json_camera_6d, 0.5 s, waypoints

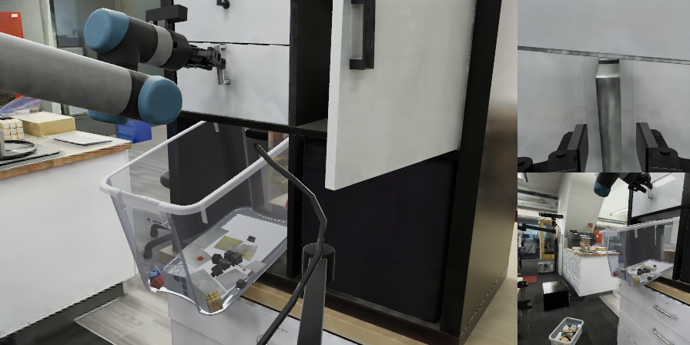R -101 -237 1130, 59 3 81, 81 5 -59, 32. Camera 570, 0 -96 -28
{"arm": {"position": [-0.101, -0.237, 1.130], "rotation": [0.060, -0.998, -0.004, 0.807, 0.050, -0.588], "gripper": 0.032}}

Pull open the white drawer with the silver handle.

{"arm": {"position": [-0.095, -0.237, 1.138], "rotation": [0.059, -0.998, -0.005, 0.808, 0.051, -0.587], "gripper": 0.032}}
